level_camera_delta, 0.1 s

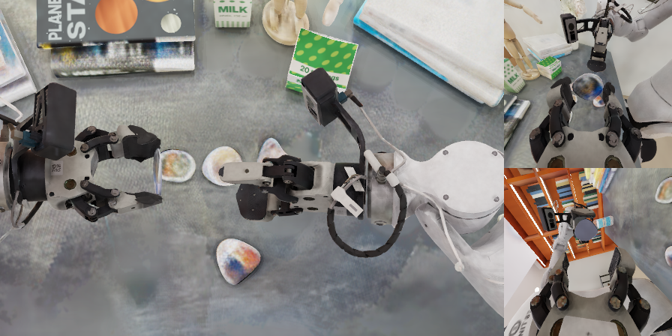R -20 693 87, -98 20 7, 19 97 -17, 78. L -112 699 102, 99 14 5, 9 -25 -96, 54. Camera 913, 0 99 15, 100 0 0

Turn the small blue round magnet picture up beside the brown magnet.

R509512500507492491501 L484515507500500518484
